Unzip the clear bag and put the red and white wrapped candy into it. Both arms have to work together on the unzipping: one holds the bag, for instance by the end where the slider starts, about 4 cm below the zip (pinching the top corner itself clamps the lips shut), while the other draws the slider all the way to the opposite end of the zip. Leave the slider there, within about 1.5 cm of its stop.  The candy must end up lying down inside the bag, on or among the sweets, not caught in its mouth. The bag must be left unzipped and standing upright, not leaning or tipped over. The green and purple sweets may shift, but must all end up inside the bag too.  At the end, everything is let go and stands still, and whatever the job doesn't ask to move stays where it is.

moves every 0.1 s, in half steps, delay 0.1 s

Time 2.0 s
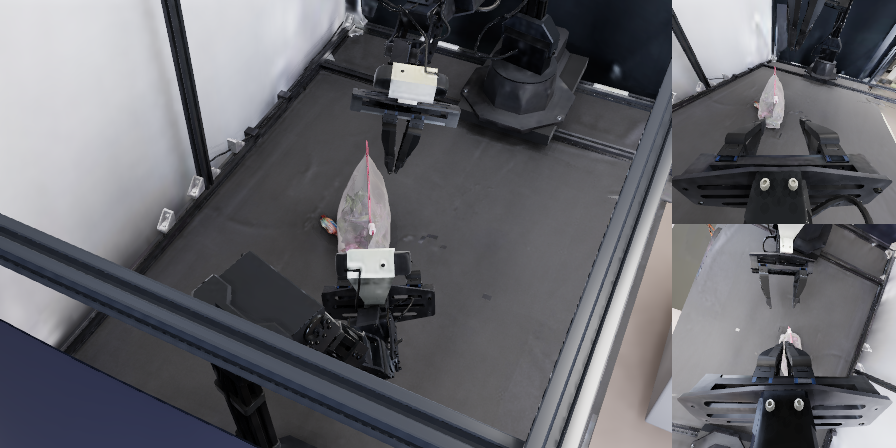C548 R520688445484588455401489513000 L516710424509526596599490493056

R473504492510488490500 L494514501502492508500
R482492496505492493500 L500506500503494505500
R483488498503494496500 L503502501503496505500
R486488499503494496500 L503500501503496505500
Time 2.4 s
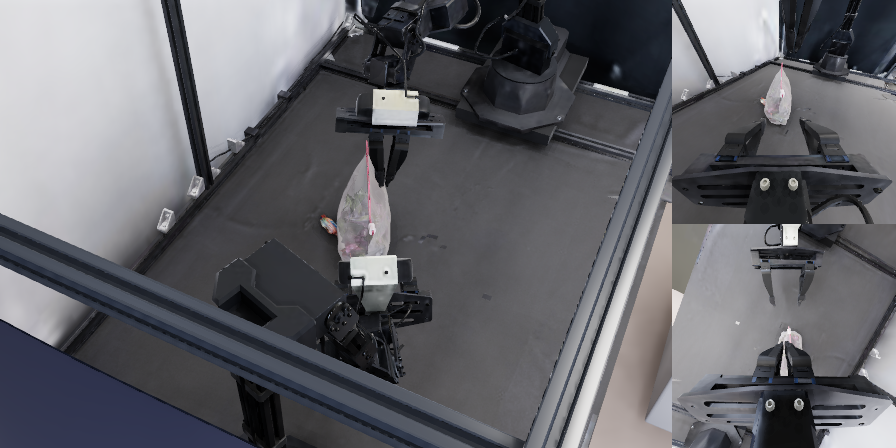C548 R517694443494592462400496505000 L514714424502528596600495499056

R486488499503494496500 L501500502503496505500
R484486500501494497500 L501500502
R486486499501494497500 L503500501502498504500
R486484499501494497500 L502500499502498504500
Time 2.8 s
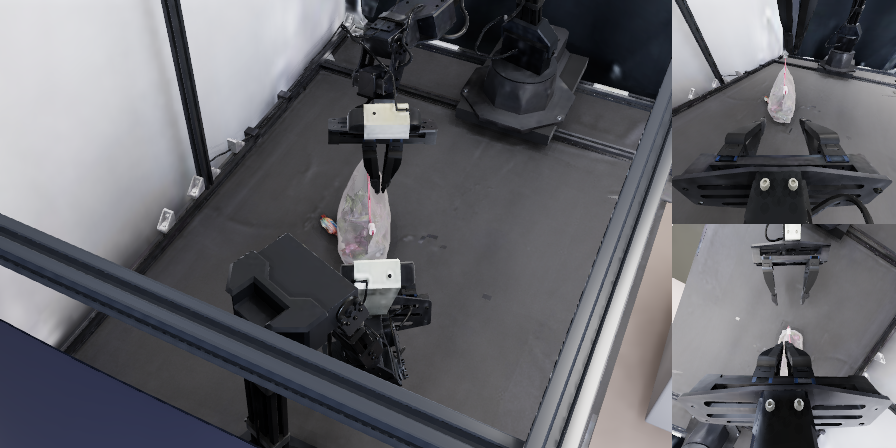C548 R516697443500594467400500500000 L512716424498528596600499502056

R487484498499494498500 L503498501
R488476499 L505494502
R491474500 L507492501
R492470502495500503500 L507492501
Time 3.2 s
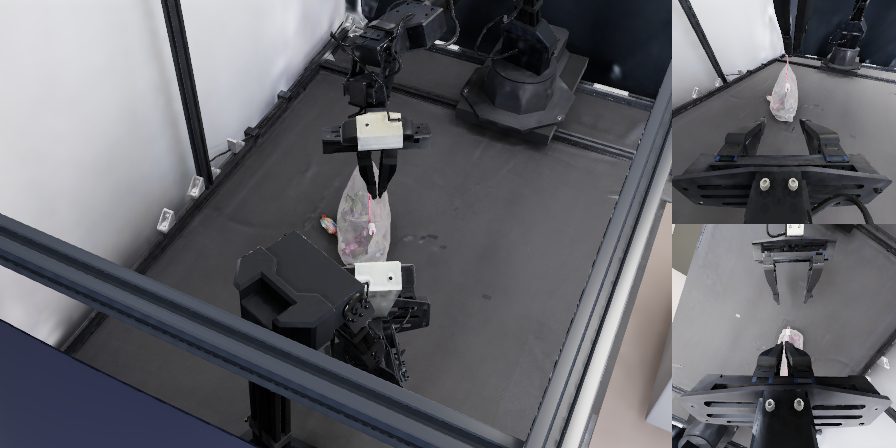C548 R515698442503595469400502498000 L512717424497529596600500503056

R494470501495500503500 L507490501
R494468501493500504500 L507492501
R493468499493500504500 L507492501
R494472501495500503500 L507492501
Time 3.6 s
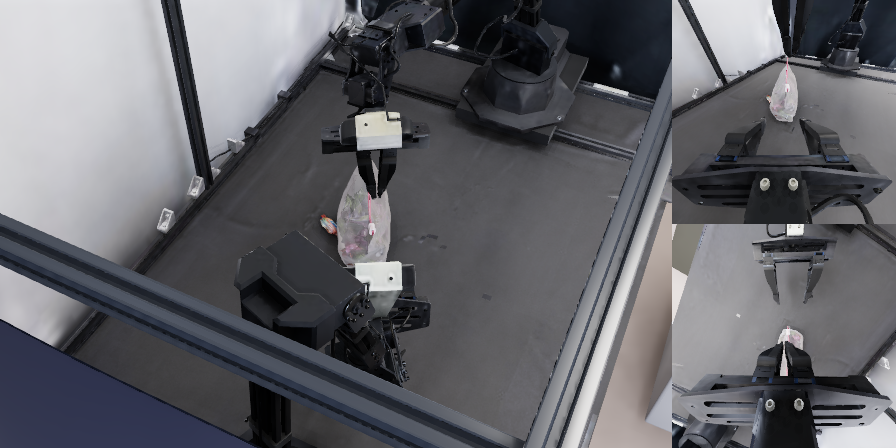C548 R515698442503595469400503497000 L512717424497528596600501503056

R496476502 L505494502
R500480500 L503494501
R500486500 L500496500
R500492500
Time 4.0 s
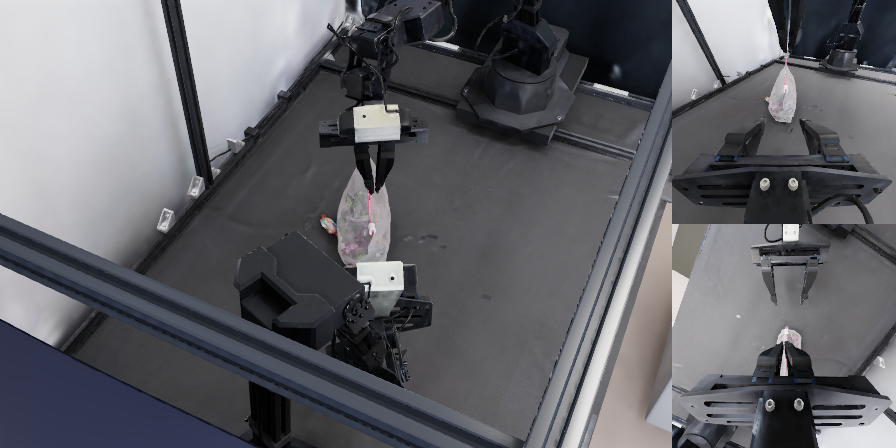C548 R514695443503594467400502497000 L513716424498527596600500502056

hold
hold
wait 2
R500508500 L499502512501500502490
R499516503500502500500 L500502525501498502490
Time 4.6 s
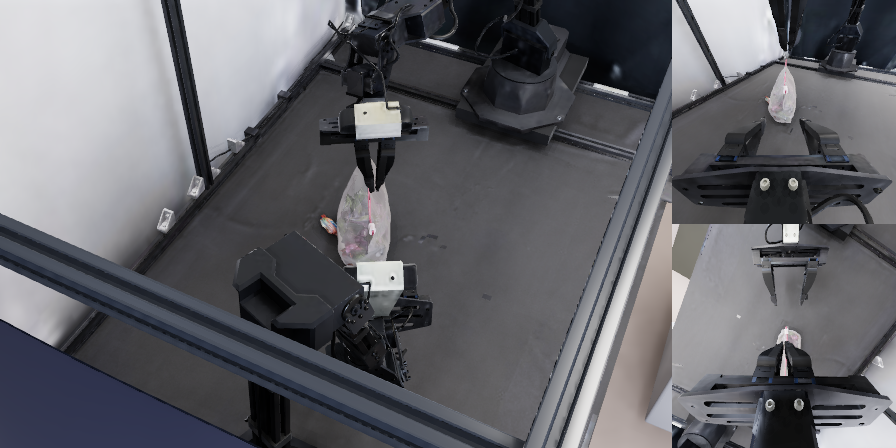C548 R514695442502594467400502497000 L513716424498527596600500502054

R497526504 L496508543498498501494
R499538507 L493514554
R501530506 L491514539
R501528506502502499500 L494512535
